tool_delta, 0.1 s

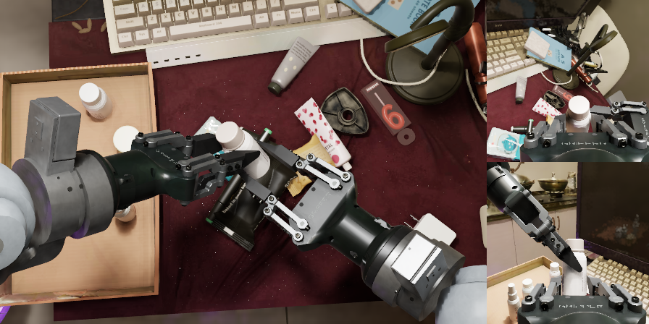R 7 801 148, -74 32 59, 62 -2 78, 34. L -3 785 157, 74 59 32, 66 -54 -53, 34. Camera 1000, 0 98 18, 100 0 0

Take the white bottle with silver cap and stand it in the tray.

R502500500500520501466 L502505498514499515466
